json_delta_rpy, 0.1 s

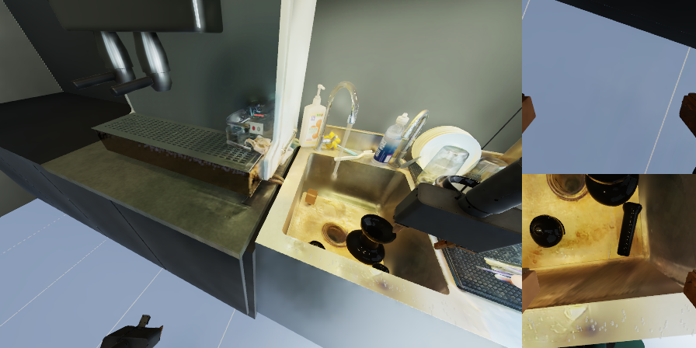R 482 -361 104, 23 -13 -97, -49 -87 0, 72. L 394 423 -442, 44 1 -90, -3 -100 -3, 72. Base. Head 0 38. Camera 265 -1 455, 78 0 -63, 2 -100 1

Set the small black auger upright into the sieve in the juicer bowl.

{"base": {"forward": 4.4, "left": 2.0, "turn_left": 0.4}}
